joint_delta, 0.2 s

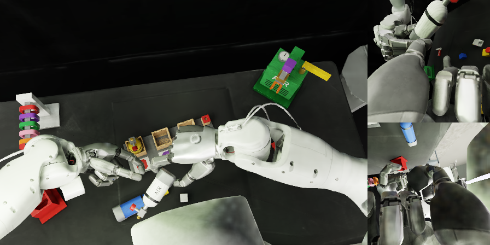R joints 68 -48 20 114 -106 16 15, 320 35 229, -22 50 -83, -67 -70 -24, 40, tips -55 -70 201, -52 -120 200, -27 -76 100, -7 -79 93, 14 -82 85. L joints 101 -62 -24 99 -9 34 -23, 339 108 198, -63 -76 -19, 43 -13 -89, 39, tips -49 71 197, -47 119 197, -26 77 98, -6 78 94, 16 80 88. Camera 170 25 1028, 32 -6 -94, -18 -98 0

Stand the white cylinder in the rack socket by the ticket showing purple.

R570551458441437547502460t500500500i500500500l500500500 L500500500500500500500502t500500500i500500500
